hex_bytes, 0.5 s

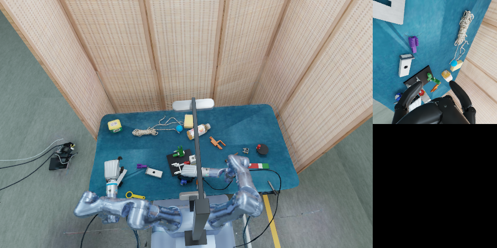R -30 1386 448, -35 69 -63, -93 -21 29, 35, tips -33 97 114, -52 123 135, -52 87 95, -55 85 65, -70 83 53. L -398 1194 491, 45 69 57, -11 -59 80, 42, tips 23 97 121, 45 127 140, 38 76 82, 48 74 63, 62 70 51. Camera 1406, -1 84 54, 100 1 0

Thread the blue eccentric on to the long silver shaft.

9C987860A800800800FFF8008008008008008008008008008008008008008008004598CE8D7788727A247AA80080080080080E803800800800800800800800800800
